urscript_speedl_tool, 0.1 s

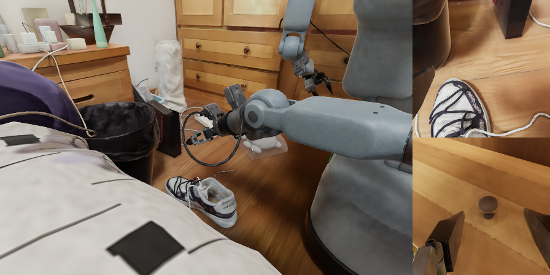R 566 328 986, 71 71 2, -63 61 49, 56. L -27 358 628, -56 59 58, 72 0 69, 101. Camera 580, 0 49 87, 100 0 0

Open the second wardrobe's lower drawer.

speedl(in_tool([-0.023, 0.013, 0.096, -0.04, 0.03, 0.00]), a=5) # right
rq_move(118) # right
speedl(in_tool([0.000, 0.000, 0.000, 0.00, 0.00, 0.00]), a=5) # left
rq_move(0) # left
